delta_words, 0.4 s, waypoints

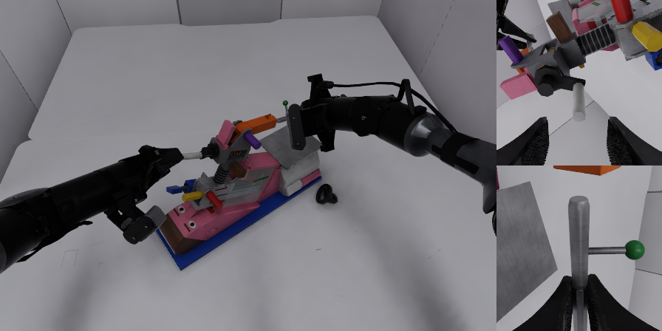R 110 483 536, -37 62 69, -21 -78 58, 11. L -134 444 371, 58 37 73, -61 79 8, 41. Camera 688, 0 77 64, 100 0 0

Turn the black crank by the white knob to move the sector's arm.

R left 3 up 8 near 2 tipaway 1 close 11 L right 0 open 1
